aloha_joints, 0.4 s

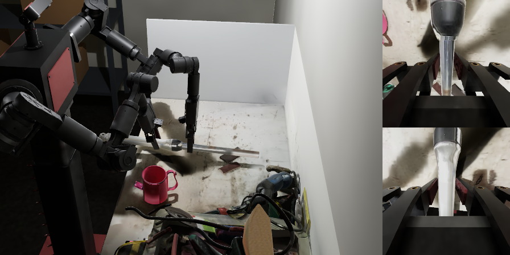R joints -40 96 61 -93 30 105 74, 353 69 74, 17 25 -95, -3 -97 -26, 38. L joints 19 91 -57 -61 -53 98 119, 496 65 63, -2 -19 -98, 4 98 -19, 29. Camera 660 -1506 1269, -8 81 -57, 99 10 0
[0.338, 1.583, -0.992, -1.058, -0.917, 1.708, 2.081, 0.33, -0.692, 1.672, 1.058, -1.619, 0.520, 1.826, 1.298, 0.44]

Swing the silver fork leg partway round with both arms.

[0.291, 1.619, -0.956, -0.981, -0.975, 1.704, 2.339, 0.00, -0.660, 1.785, 1.012, -1.545, 0.375, 1.847, 1.588, 0.00]
